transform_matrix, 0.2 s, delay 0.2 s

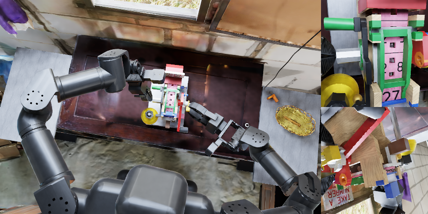R 403 -96 149, 45 88 -12, 26 0 97, 42. L 415 88 147, -24 -35 -91, -97 5 24, 0. Camera 148 -8 1376, 19 3 -98, 16 -99 0
right matrix: -0.853 0.258 0.454 0.403 0.470 -0.002 0.883 -0.096 0.228 0.966 -0.120 0.149; gripper: 0.042
left matrix: 0.041 -0.969 -0.245 0.415 -0.937 0.048 -0.345 0.088 0.346 0.244 -0.906 0.147; gripper: 0.000

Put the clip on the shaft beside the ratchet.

right matrix: -0.855 0.257 0.450 0.400 0.466 -0.001 0.885 -0.099 0.228 0.966 -0.119 0.150
left matrix: 0.042 -0.969 -0.245 0.415 -0.938 0.046 -0.344 0.093 0.345 0.244 -0.906 0.150
